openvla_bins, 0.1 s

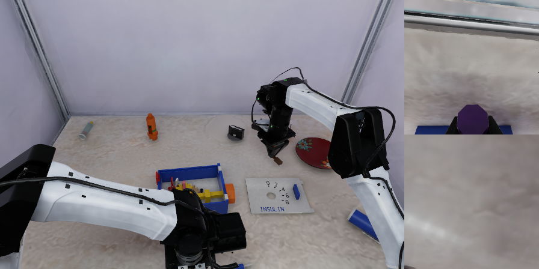R 231 63 873, 1 77 64, 88 -31 36, 9. L -27 290 616, -2 56 83, -99 9 -9, 22. Camera 665, 0 -77 -64

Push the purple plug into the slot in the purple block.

128 128 128 128 128 128 10 128 128 128 128 128 128 49
